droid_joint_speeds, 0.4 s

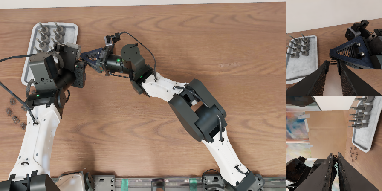R joints 42 137 91 47 -35 91, 415 243 177, 23 97 1, 0 1 -100, 15. L joints 9 77 51 -14 20 15, 387 255 185, 76 -22 -61, -28 -96 0, 18. Camera 24 24 895, 33 3 -94, -1 -100 -3

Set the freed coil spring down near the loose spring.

[0.00, -0.01, -0.01, -0.01, 0.00, -0.02, 0.68, 0.01, 0.00, 0.00, 0.00, 0.01, 0.01, 0.87]
